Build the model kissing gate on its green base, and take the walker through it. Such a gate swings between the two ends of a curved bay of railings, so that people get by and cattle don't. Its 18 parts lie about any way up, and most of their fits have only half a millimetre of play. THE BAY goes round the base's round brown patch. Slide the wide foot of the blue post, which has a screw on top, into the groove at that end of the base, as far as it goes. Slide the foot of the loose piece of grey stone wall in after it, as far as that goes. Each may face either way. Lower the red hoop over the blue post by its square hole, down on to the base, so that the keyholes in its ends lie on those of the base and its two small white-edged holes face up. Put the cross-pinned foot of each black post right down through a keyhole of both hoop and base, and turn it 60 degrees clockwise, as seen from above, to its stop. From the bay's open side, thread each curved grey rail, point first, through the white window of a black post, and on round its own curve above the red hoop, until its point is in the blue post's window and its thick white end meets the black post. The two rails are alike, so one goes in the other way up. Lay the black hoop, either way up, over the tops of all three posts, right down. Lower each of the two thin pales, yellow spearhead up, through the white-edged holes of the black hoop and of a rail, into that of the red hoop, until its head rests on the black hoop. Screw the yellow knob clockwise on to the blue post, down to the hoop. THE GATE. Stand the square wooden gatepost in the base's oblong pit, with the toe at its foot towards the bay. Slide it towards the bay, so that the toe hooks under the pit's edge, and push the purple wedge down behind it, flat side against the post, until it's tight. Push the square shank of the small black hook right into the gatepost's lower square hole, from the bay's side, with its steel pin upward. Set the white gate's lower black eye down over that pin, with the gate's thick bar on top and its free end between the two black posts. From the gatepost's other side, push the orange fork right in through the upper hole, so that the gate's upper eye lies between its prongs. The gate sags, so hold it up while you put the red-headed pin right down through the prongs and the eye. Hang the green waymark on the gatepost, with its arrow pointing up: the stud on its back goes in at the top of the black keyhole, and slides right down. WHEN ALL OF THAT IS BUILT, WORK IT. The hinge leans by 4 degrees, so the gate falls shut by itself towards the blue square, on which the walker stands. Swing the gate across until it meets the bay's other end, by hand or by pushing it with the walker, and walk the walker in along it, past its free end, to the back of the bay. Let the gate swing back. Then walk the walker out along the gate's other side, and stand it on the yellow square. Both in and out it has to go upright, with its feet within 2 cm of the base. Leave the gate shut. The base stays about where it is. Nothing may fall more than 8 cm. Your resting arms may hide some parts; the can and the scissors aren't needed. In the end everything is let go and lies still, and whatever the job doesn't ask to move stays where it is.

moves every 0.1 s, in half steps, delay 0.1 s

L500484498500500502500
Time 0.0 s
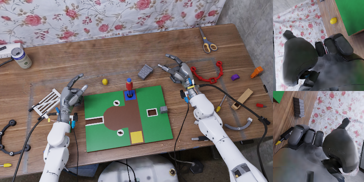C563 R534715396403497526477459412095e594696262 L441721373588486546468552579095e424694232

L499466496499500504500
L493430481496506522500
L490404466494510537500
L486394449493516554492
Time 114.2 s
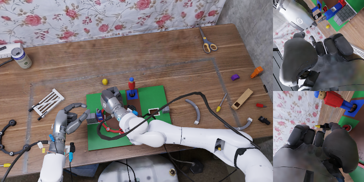C563 R477726364533541585586523456014e583682290 L449704334584523548447546571023e428692186

R503506496
R502506498
R502508498
R502508498
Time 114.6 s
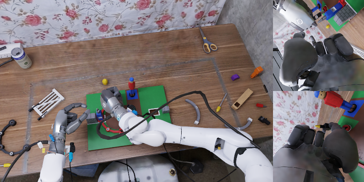C563 R477726364533542585587522455014e582681290 L449704334584523548447546571023e428692186

R502508498
R502508498
R502506498
R502506498
R502506498
R502506498
R502506498
R502506498
R502506498
R502506498
R505504497
R507500495500500500490
R507498493
R507496493
R505496495
R502496498
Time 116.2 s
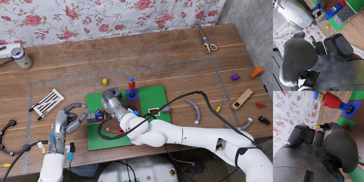C563 R478726363534542584587521455014e583681290 L449704334584523548447546571023e428692186

R500492502
R500492502
R500492502
R498492502
R498494502
R500494502
R500496502
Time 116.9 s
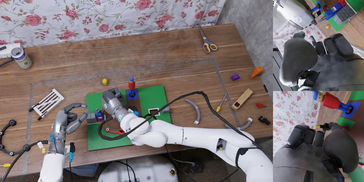C563 R478726363533542584587521455014e584681290 L449704334584523548447546571023e428692186

hold
hold
R502496502502500502490
R501494504
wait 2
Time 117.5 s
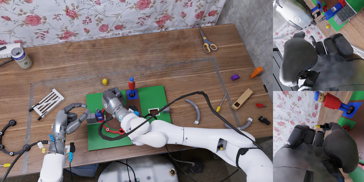C563 R478725363533542585587523455014e584681289 L449704334584523548447546571023e428692186

hold
hold
R502498500
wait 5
R500504498498500498490
R498508498497500495490
R498510500
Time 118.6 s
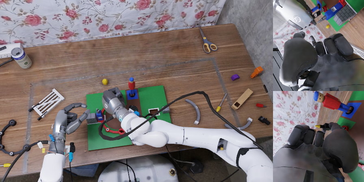C563 R479726363533542584587521455014e584681289 L449704334584523548447546571023e428692186

R498508502
R500512500
R498516498
R500518498
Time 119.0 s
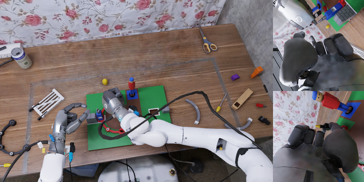C563 R478727363534542584587521455014e584681289 L449704334584523548447546571023e428692186

R500516498
R498510498
R498506498
hold
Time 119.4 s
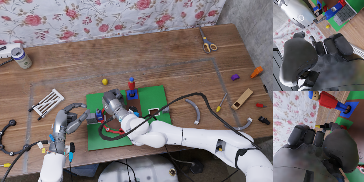C563 R479729363534543584587521455014e584682289 L449704334584523548447546571023e428692186

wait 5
R500506500
R500512500
R500518500
R500522498
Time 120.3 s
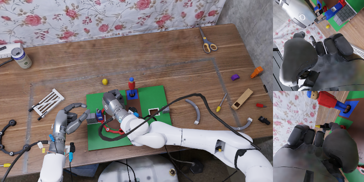C563 R478731363534542584587521455014e583683288 L449704334584523548447546571023e428692186

R502520498
R502518498
R502512498
R502508498
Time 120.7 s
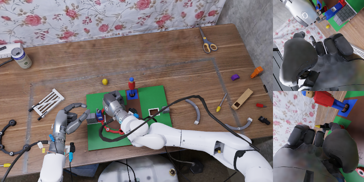C563 R478734363534542584587521455014e582683288 L449704334584523548447546571023e428692186

R502504498
R500504498
R500504498
R502504498
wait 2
R500502498500498500525
R500502498500498500525
R500502500500500500517
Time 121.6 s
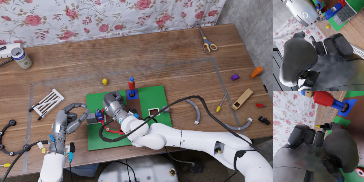C563 R478734363533542584587521455024e583684287 L449704334584523548447546571023e428692186

R500498502
R500496502
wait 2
R500490502
R500482502
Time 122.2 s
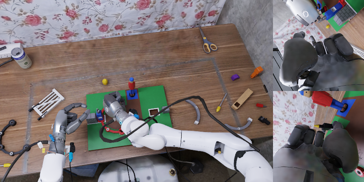C563 R478735363533542584587521455033e583684287 L449704334584523548447546571023e428692186

R500474502
R501468506
R501462504
R501456504
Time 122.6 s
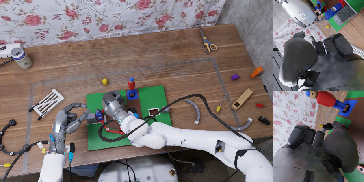C563 R478731362533543584587520455033e583683288 L449704334584523548447546571023e428692186

R501464504
R501474506
R503488505
R501494504
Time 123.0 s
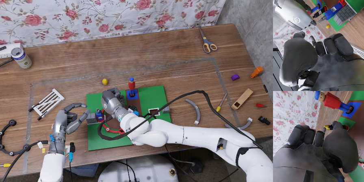C563 R478725362533542584587521455033e584681290 L449704334584523548447546571023e428692186

R502496502
R502498502
R502498502
R501498504
R501498504
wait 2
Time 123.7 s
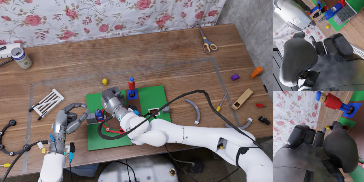C563 R478724363533542584587521455033e584680290 L449704334584523548447546571023e428692186

hold
R500478500
R500458500498498500500
R498422500496494501500
R498402500494494501500
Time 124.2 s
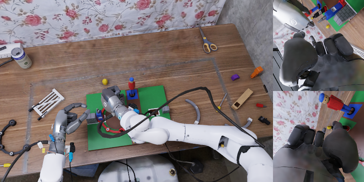C563 R478720362532544584588519456033e585678292 L449704334584523548447546571023e428692186

R496374501489490502500
R494360499484484501500
R498362502478480500493
R498374502474476500493
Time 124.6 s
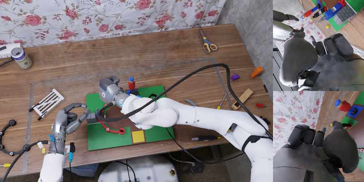C563 R478699359525556579592512463033e588666300 L449704334584523548447546571023e428692186

R498424502466470498494
R500468502458466499500
R505540505460472497500
R505588509468478497500
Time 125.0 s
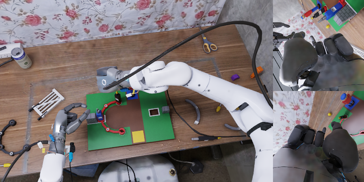C563 R477688357508576564598504483026e589651307 L449704334584523548447546571023e428692186

R502616498474482496500
R502614498481488495500
R502588498488494496500
R501568496492496497500
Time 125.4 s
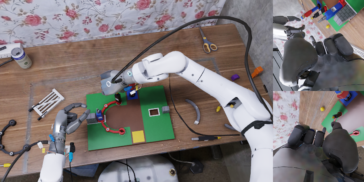C563 R477707358502585552600501494026e584652308 L449704334584523548447546571023e428692186

R498552498
R500546498
R501530496
R499514494
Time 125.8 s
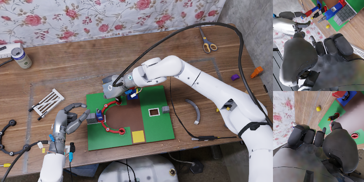C563 R477716358502586550600500496026e582654308 L449704334584523548447546571023e428692186

R497504495
R496504497
R496504497
R497504495
R498504498
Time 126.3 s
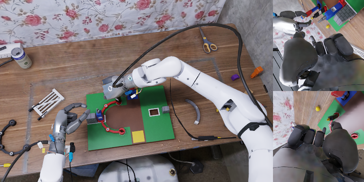C563 R477717358502587550600500496026e582655308 L449704334584523548447546571023e428692186

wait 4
R500508502500498502500
R499516504500494502500
R502530511
R501536518
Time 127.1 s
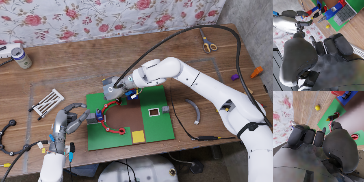C563 R477720359500587550600501498026e581655308 L449704334584523548447546571023e428692186

R501530518
R502524514
R500518514
R500518514
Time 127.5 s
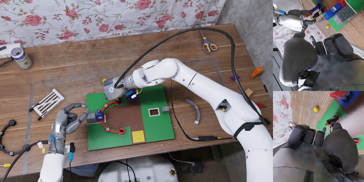C563 R477725361500587550600501499026e578656308 L449704334584523548447546571023e428692186

R500514510
R501510508
R501504506
hold
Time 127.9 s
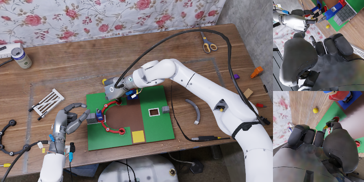C563 R477729363500587550600501498026e577656308 L449704334584523548447546571023e428692186

R500496502
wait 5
R500498502
R499498504
R500498502500500500475
R500500500500500500475
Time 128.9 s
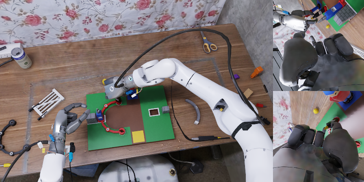C563 R477728364500587550600501498023e576656308 L449704334584523548447546571023e428692186

R500500500500500500483
R500500500500500500483
R500500500500500500483
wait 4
R500500500500500500514
R500500500500500500511
R500488490500500500509
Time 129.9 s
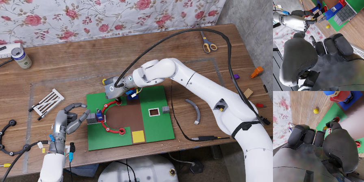C563 R477728364500587550600501498022e577656308 L449704334584523548447546571023e428692186

R501474482
R500458476
R500452474
R500460478
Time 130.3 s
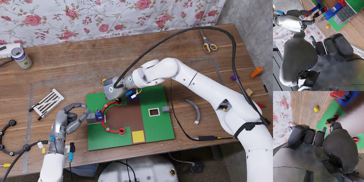C563 R477723360501587550600500498026e579656308 L449704334584523548447546571023e428692186

R500472486
R501488494
R500496498
hold
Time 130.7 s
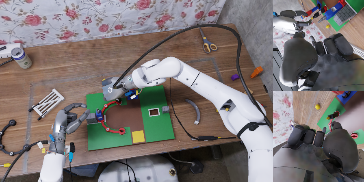C563 R477718357500587550600501499026e581655308 L449704334584523548447546571023e428692186

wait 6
R503506507500496500500
R504510511502492502500
R503524519502494500500
R501536520
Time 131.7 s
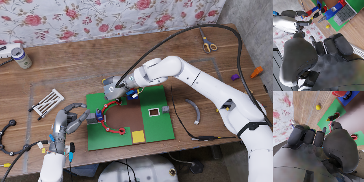C563 R477719359498586551600502501026e581655308 L449704334584523548447546571023e428692186

R499536516
R500530512
R498524510
R498522510
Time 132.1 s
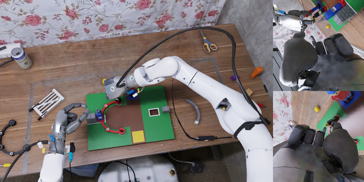C563 R477725362498586551600502502026e578655308 L449704334584523548447546571023e428692186

R499518508
R499514506
R497508504
hold
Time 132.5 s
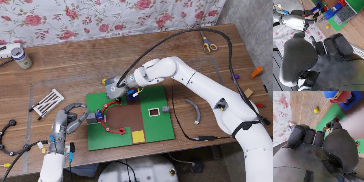C563 R478728364498586551600501502026e576655308 L449704334584523548447546571023e428692186

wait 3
R498500498
R498500498
R498500498500498500472
R498502498500498500472
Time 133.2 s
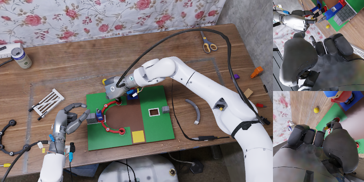C563 R477729364498586551600501502023e576655308 L449704334584523548447546571023e428692186

R500502498500500500481
R500500498500500500482
R500500498500500500482
hold
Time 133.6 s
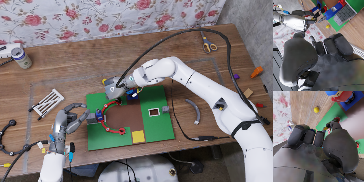C563 R477729364498586551600501503021e576655308 L449704334584523548447546571023e428692186

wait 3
R500500500498500500514
R502500500498500500510
R501486494500500500507
R500470486
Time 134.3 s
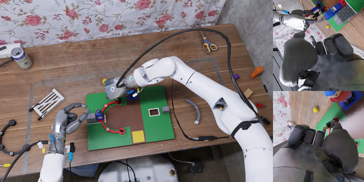C563 R477728363498587550600501503026e576655308 L449704334584523548447546571023e428692186

R501456480
R502450478
R499458482
R500470488
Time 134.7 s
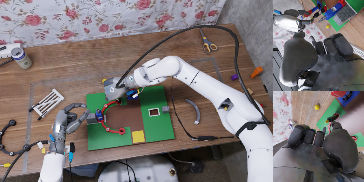C563 R477721359498587550600501503026e580655308 L449704334584523548447546571023e428692186

R501486496
R502494502
R501498504
R501498504
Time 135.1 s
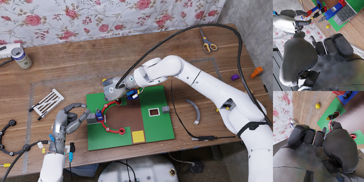C563 R477718358497586550600501503026e582655308 L449704334584523548447546571023e428692186

R501496504
R501498504
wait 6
R498504498508500499500
R497510493516500499500
R498516489527502498500
R498518489533502499500
R495520491524500500500
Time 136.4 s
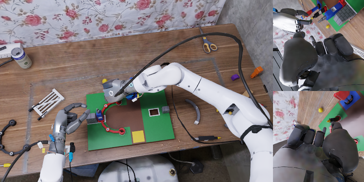C563 R477719359499579561600500501026e585657306 L449704334584523548447546571023e428692186

R496524497516500501500
R500530510508500499500
R500536512
R499530516
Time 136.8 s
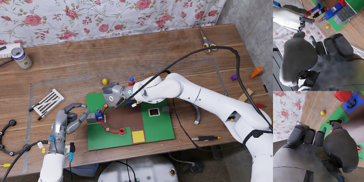C563 R477723361499570572600500501026e588662303 L449704334584523548447546571023e428692186

R500524514
R500518512
R498516510
R498510502
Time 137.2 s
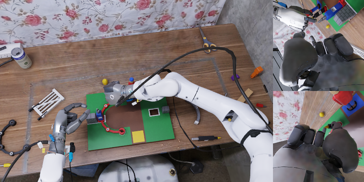C563 R477727364500570571600500501026e586662303 L449704334584523548447546571023e428692186

R498506498
R499504496
R499504496
R499504496
R499504496
R498502498
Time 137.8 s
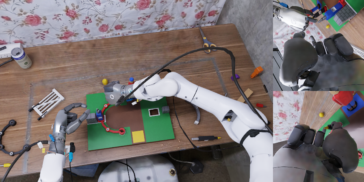C563 R477728365500570571600500501026e586662303 L449704334584523548447546571023e428692186

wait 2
R500502498
R500504498
R500504498500500500473
R500502498498500500473
R500502498498500500484
